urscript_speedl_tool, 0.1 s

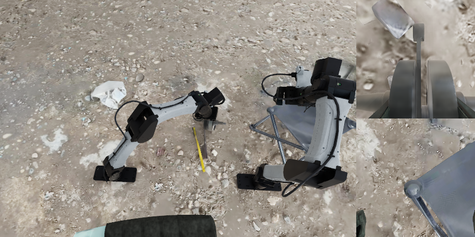R 436 627 428, 2 88 47, 100 1 -6, 98. L 160 857 476, 33 91 23, 92 -26 -31, 50. Camera 936, 0 88 48, 100 0 0

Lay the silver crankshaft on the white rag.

speedl(in_tool([0.000, 0.000, 0.000, 0.00, 0.00, 0.00]), a=5) # right
rq_move(0) # right
speedl(in_tool([0.105, 0.061, -0.115, -0.24, 0.28, -0.04]), a=5) # left
rq_move(238) # left
